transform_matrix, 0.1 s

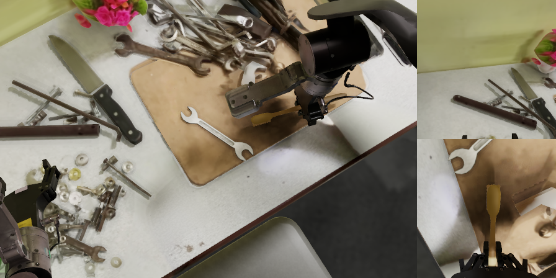R 352 -245 44, 0 0 -100, 97 -24 0, 11. L 466 229 115, 81 -13 -57, -14 -99 3, 71. Camera 188 49 941, 21 -13 -97, -51 -86 0
right matrix: 0.240 0.971 -0.001 0.352 0.971 -0.240 0.002 -0.245 0.002 -0.001 -1.000 0.044; gripper: 0.011
left matrix: 0.569 -0.140 0.810 0.466 -0.056 -0.990 -0.131 0.229 0.820 0.030 -0.571 0.115; gripper: 0.071

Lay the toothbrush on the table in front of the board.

right matrix: 0.164 0.986 0.000 0.329 0.986 -0.164 0.002 -0.265 0.002 0.000 -1.000 0.045; gripper: 0.000
